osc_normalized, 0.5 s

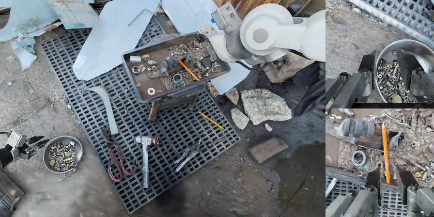R 528 -18 399, 29 17 -94, 59 -81 4, 20. L 363 530 98, 52 -47 -71, -52 -83 17, 26. Camera 160 192 1006, 34 -14 -93, -5 -99 13

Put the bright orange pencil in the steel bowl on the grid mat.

[0.019, 0.021, -0.047, 0.007, 0.006, 0.001, 0.60, 0.004, 0.009, -0.099, 0.000, 0.000, 0.000, 0.49]
